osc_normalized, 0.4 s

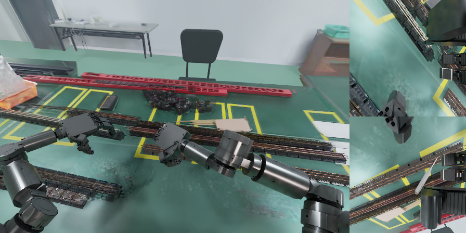R 485 6 136, 17 -28 -94, -95 -30 -8, 76, tips -59 -50 146, -81 -137 145, -57 -155 142, -6 -90 64. L 545 350 122, -7 3 -100, 93 -35 -7, 89, tips -60 65 140, -78 164 130, -57 191 129, -11 105 32. Base. Camera 57 1 697, 75 0 -66, 0 -100 0

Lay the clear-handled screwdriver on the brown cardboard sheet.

[0.000, 0.000, 0.000, 0.000, 0.000, 0.000, -0.24, 0.000, 0.000, 0.000, 0.000, 0.000, 0.000, 0.000, 0.000, 0.000, 0.000, 0.000, 0.000, 0.000, 0.000, 0.000, 0.000, 0.000, 0.000, -0.39, 0.000, 0.000, 0.000, 0.000, 0.000, 0.000, 0.000, 0.000, 0.000, 0.000, 0.000, 0.000, 0.125, 0.000, 0.004]
